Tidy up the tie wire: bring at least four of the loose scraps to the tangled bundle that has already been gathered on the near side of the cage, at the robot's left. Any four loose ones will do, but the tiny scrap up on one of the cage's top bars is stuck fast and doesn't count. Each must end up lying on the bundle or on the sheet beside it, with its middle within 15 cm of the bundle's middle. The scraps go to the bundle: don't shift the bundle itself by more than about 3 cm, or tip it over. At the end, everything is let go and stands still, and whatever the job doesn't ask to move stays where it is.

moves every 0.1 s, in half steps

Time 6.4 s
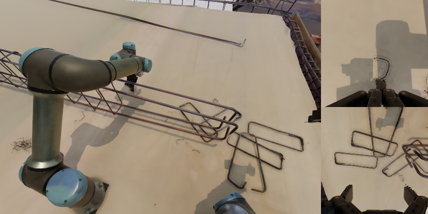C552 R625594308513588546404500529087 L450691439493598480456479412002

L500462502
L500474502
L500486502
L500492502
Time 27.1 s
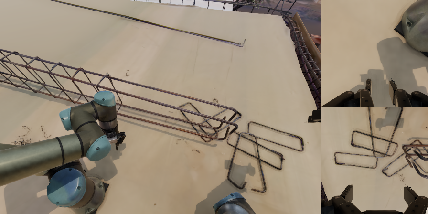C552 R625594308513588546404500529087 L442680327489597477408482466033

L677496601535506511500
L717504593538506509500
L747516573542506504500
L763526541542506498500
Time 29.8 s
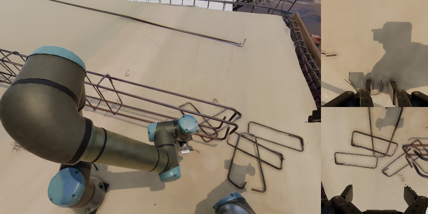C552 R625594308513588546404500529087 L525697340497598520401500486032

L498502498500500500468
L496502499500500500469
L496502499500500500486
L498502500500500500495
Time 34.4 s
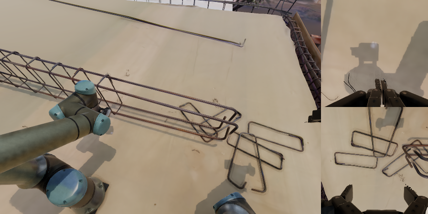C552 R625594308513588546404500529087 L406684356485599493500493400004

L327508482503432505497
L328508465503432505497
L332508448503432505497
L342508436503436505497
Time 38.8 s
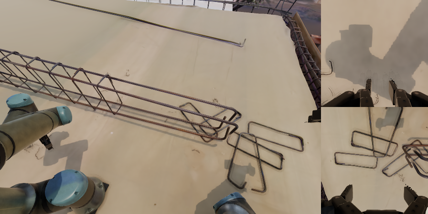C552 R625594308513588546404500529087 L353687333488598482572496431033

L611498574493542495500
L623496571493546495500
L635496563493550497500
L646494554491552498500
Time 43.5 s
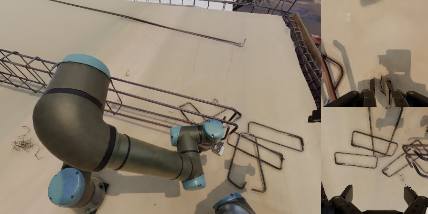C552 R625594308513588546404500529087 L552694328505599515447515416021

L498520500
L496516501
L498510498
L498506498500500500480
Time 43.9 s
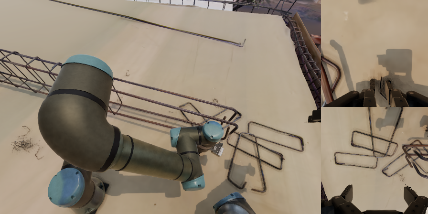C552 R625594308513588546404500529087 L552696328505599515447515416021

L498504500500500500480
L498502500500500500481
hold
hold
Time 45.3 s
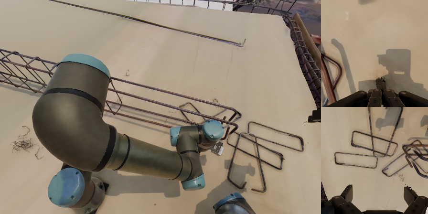C552 R625594308513588546404500529087 L551693328504599515447515416002

L504462499
L504464499
L504474499
L504486499
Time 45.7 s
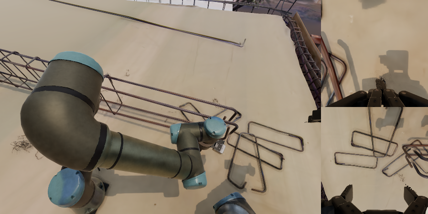C552 R625594308513588546404500529087 L551688328504599515447515416002

L504494499
L504496499
L504496499
L502496500
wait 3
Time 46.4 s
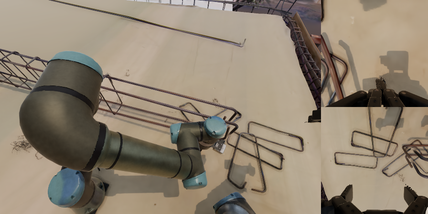C552 R625594308513588546404500529087 L551688328505599515447515416002

hold
L480500504500498502499
L427494515504492511499
L349486530509484523499
L272480542513476532499
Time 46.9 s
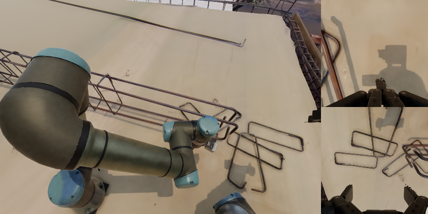C552 R625594308513588546404500529087 L534686331495598518451513414002

L213480546516472540499
L176484543519470545499
L287490527512482530499
L282494520514482530499
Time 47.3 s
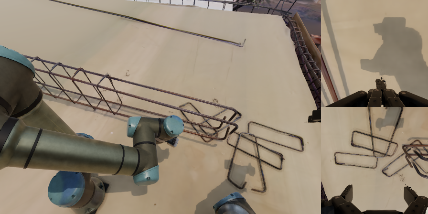C552 R625594308513588546404500529087 L486683337469592525462512408002

L254498517517482533499
L287500515514484528499
L314502509513488526499
L318506506513488526499
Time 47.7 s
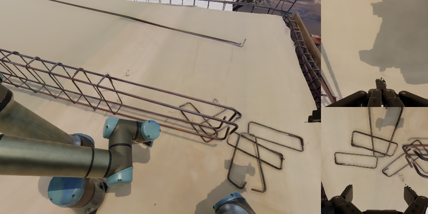C552 R625594308513588546404500529087 L448683339451582529468514406002

L291508505516488529499
L372506503510492518499
L443504499504496509499
L484500499
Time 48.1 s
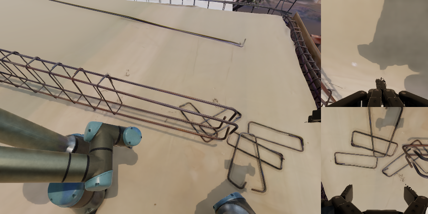C552 R625594308513588546404500529087 L426684340441574531471517406002

hold
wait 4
L494502501500494498499
L488504502499486494499
L481506506498478492499
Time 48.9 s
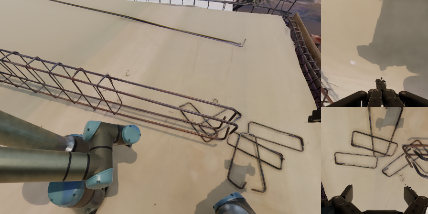C552 R625594308513588546404500529087 L424685340440576527477517404002

L477504509498472490499
L472506512500464488499
L466506513501458485499
L460508516501454484499
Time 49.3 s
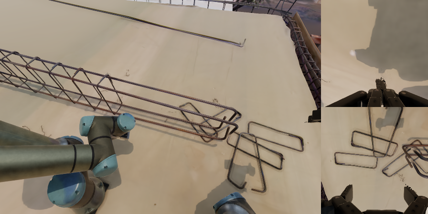C552 R625594308513588546404500529087 L418686342442580513501517401002

L455506519503450483499
L447506523504446481499
L440506526506442480499
L432508528508440480499
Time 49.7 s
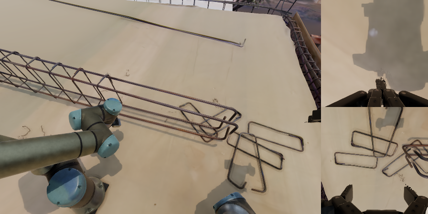C552 R625594308513588546404500529087 L408687346450587496537517409002

L422506530511438482499
L414506530513438481499
L404504528513438483499
L396504523515438483499
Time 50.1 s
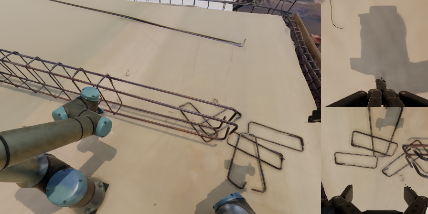C552 R625594308513588546404500529087 L391688351464592486571517432002

L387502517518438486499
L382502510518440486499
L378500502518444490499
L378500494518446490499
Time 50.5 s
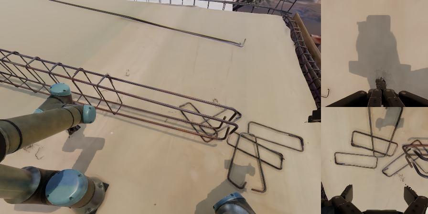C552 R625594308513588546404500529087 L370689352478596486592516465002

L379498488517448494499
L384498481517452494499
L391498475516458497499
L402498471514464499499
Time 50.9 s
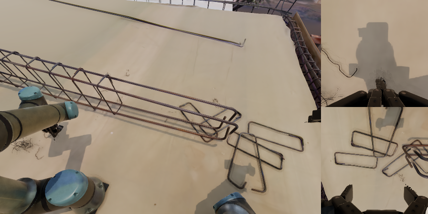C552 R625594308513588546404500529087 L349689348484598491599516496002

L417498472512468500499
L431498473510474500499
L449498480508482498499
L469498488504490499499
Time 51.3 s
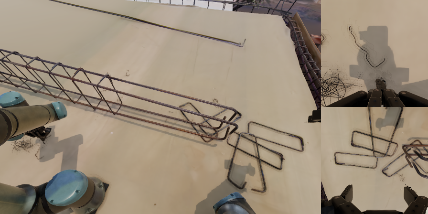C552 R625594308513588546404500529087 L337688343486599494598515512002

L487498496
hold
hold
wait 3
L500510500
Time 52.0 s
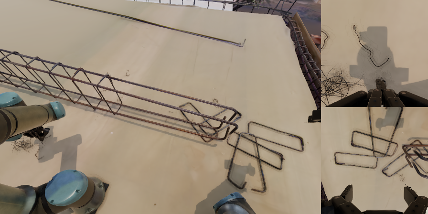C552 R625594308513588546404500529087 L336688343486599494598515513002

L500520500
L500526500
L502522498
L502516498
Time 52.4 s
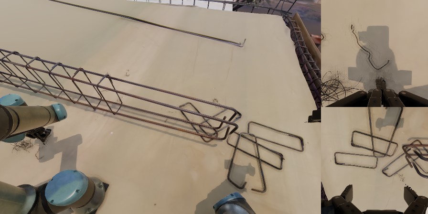C552 R625594308513588546404500529087 L336692343486599494598515513002

L502512498
L500512498
L502508498500500500531
L502506498500500500531
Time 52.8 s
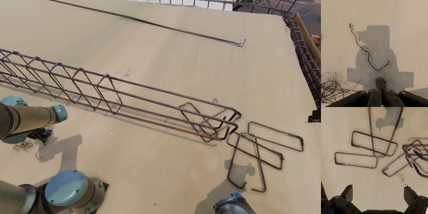C552 R625594308513588546404500529087 L336694343486599494598515513009

L502502498500500500531
L502502500500500500518
L502490498498500500525
L502478498498500500521
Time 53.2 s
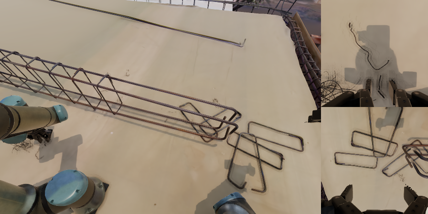C552 R625594308513588546404500529087 L336693343486599494598515513039

L500466500500500500520
L500464502500500500507
L500472502
L500486500
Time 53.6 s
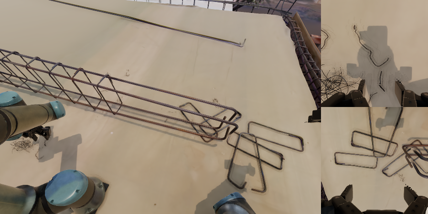C552 R625594308513588546404500529087 L336688343486599494598515513053

hold
hold
hold
L498484502
L496444509
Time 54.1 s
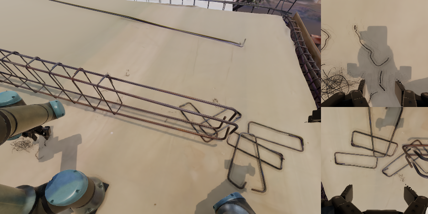C552 R625594308513588546404500529087 L336686343486599493598515513053

L494392511
L497358505
L503360493
L504398491
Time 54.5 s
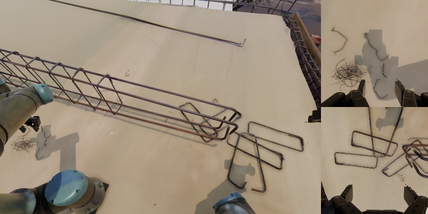C552 R625594308513588546404500529087 L336663344486599494598515513053

L503450493
L500488498
hold
hold
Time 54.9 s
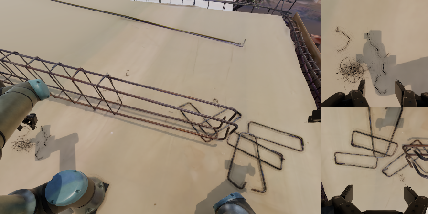C552 R625594308513588546404500529087 L336659343486599494598515513053

hold
hold
hold
hold
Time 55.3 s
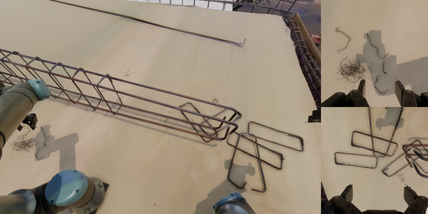C552 R625594308513588546404500529087 L336659343486599494598515513053

hold
hold
hold
hold
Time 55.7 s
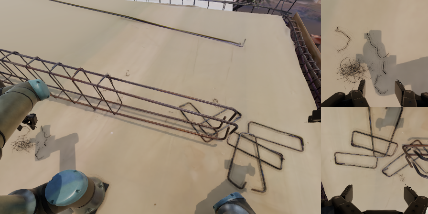C552 R625594308513588546404500529087 L336659343486599494598515513053

hold
hold
hold
hold
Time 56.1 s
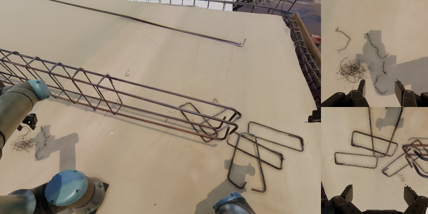C552 R625594308513588546404500529087 L336659343486599494598515513053

done
